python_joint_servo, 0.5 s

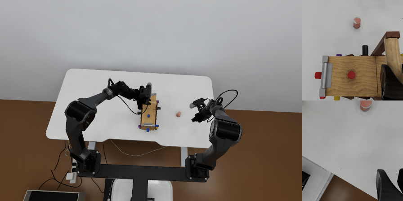R joints -10 93 -43 16 40 -53, 273 -318 192, 11 16 -98, 50 -86 -9, 20. L joints -28 106 -70 -51 45 97, 334 -14 264, 1 -62 -79, -100 1 -1, 15. Camera -146 -27 1200, 47 0 -89, 5 -100 2
right.servo_j([-0.181, 1.627, -0.759, 0.275, 0.696, -0.926])
right.gripper.move(0.020)
left.servo_j([-0.495, 1.851, -1.222, -0.885, 0.787, 1.696])
left.gripper.move(0.015)

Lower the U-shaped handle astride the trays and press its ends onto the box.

right.gripper.move(0.021)
left.servo_j([-0.490, 1.871, -1.211, -0.909, 0.768, 1.728])
left.gripper.move(0.000)
